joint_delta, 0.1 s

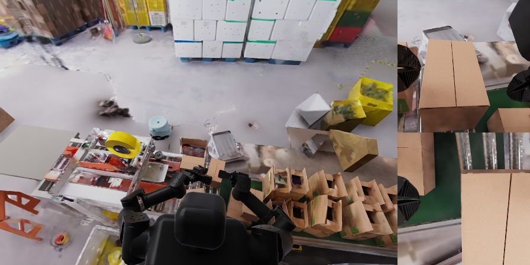R joints -26 -37 49 -108 44 58 73, 458 -207 264, 27 5 -96, 95 -19 25, 0. L joints -36 32 -66 -110 -34 41 -39, 503 -11 328, 57 -44 -69, -72 14 -68, 0. Camera -78 -1 1472, 63 4 -78, 8 -100 1

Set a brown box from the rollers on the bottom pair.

R475525483500498484474500 L469438461563444566489500
